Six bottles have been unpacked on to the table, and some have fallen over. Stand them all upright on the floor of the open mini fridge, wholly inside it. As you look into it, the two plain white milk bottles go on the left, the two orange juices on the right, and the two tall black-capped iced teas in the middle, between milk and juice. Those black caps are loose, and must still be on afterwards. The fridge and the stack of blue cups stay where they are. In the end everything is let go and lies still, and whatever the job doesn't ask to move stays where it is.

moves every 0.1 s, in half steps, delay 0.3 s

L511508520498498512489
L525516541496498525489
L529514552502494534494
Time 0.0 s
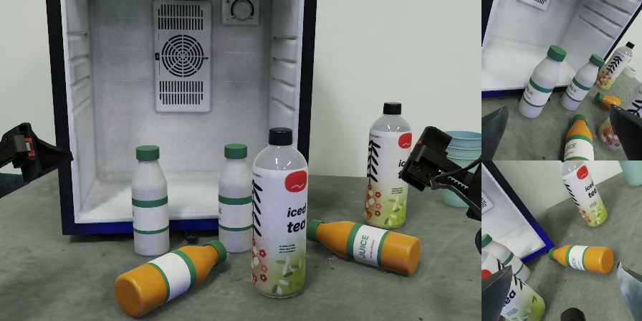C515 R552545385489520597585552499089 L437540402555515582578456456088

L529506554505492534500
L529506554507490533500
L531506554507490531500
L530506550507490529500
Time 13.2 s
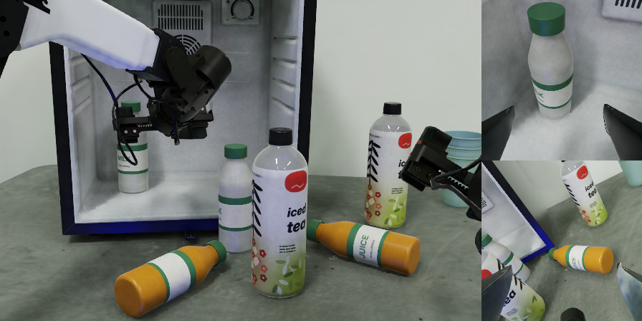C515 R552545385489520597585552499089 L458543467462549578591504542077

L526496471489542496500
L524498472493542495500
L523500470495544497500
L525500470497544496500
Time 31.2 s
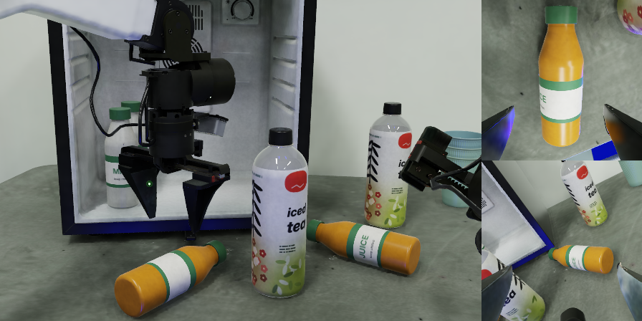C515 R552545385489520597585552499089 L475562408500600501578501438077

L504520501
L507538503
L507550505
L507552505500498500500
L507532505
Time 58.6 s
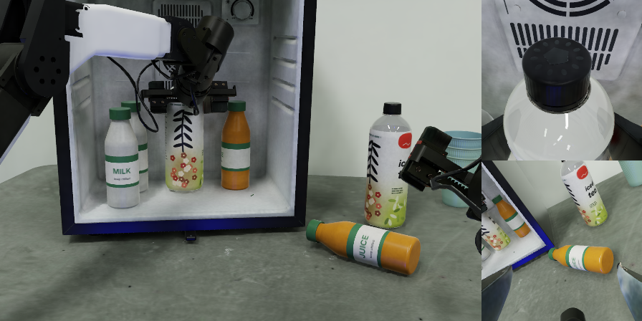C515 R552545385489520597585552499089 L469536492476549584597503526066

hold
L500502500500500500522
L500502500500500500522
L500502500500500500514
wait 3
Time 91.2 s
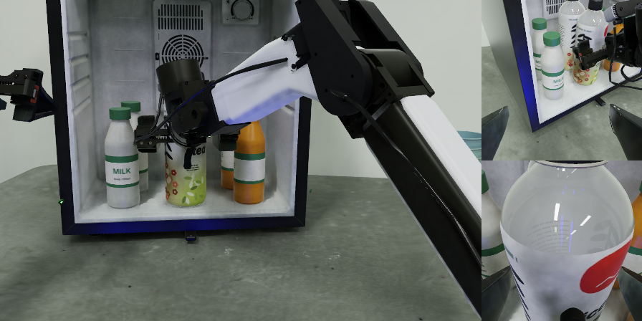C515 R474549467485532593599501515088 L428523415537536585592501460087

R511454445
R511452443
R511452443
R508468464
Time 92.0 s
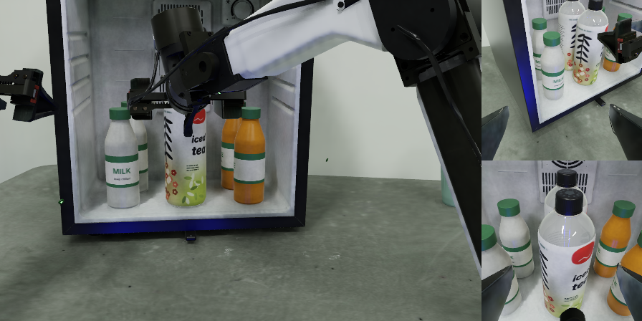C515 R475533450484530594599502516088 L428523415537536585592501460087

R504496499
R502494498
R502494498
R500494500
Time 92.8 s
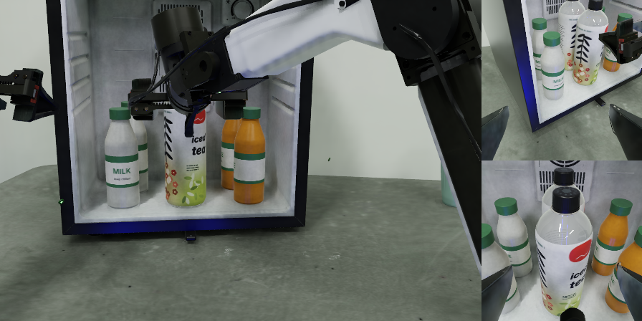C515 R476533450485531594599502515088 L428523415537536585592501460087

hold
hold
hold
hold
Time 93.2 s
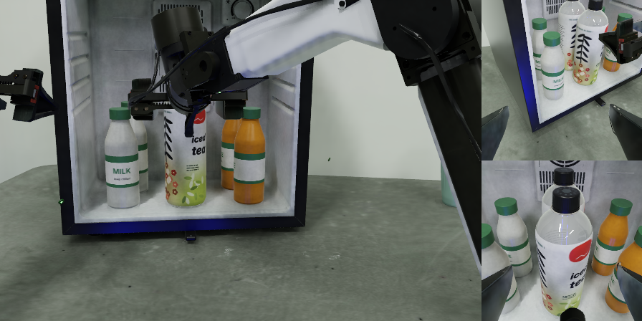C515 R476533450485531594599502515088 L428523415537536585592501460087

hold
hold
hold
hold
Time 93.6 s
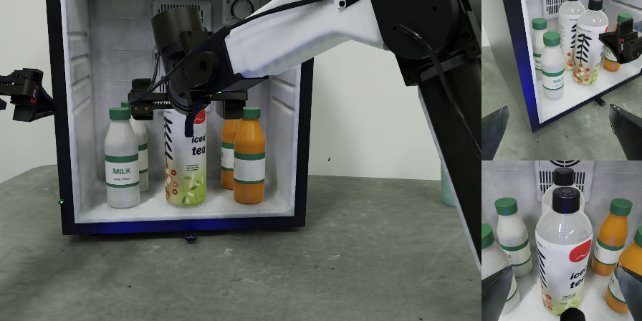C515 R476533450485531594599502515088 L428523415537536585592501460087

hold
hold
hold
hold
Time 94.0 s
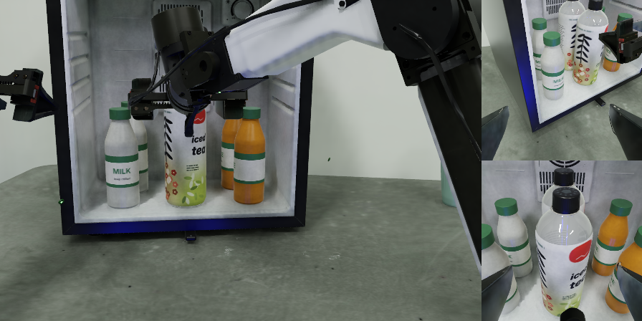C515 R476533450485530594599502515088 L428523415537536585592501460087

done
